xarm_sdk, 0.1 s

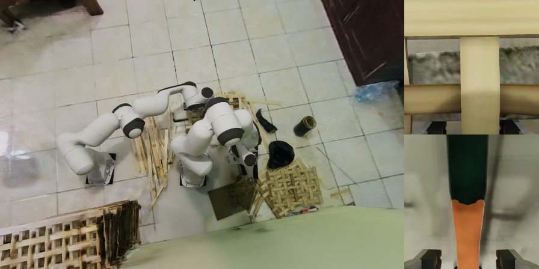R 74 -602 23, 30 8 -95, -29 96 -1, 46. L 384 -383 37, 4 1 -100, 4 -100 -1, 45. Camera -204 -366 1538, 26 0 -97, 2 -100 0
right.set_servo_cartesian([73.5, -602.3, 22.8, -179.4, 18.3, -162.7])
right.set_gripper_position(506)
left.set_servo_cartesian([384.0, -382.8, 37.0, -179.6, -2.2, 2.4])
left.set_gripper_position(485)

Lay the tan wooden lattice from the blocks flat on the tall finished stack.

right.set_servo_cartesian([70.5, -600.5, 17.4, -180.4, 17.7, -162.9])
right.set_gripper_position(512)
left.set_servo_cartesian([386.3, -387.3, 43.8, -180.1, -2.8, 2.6])
left.set_gripper_position(491)
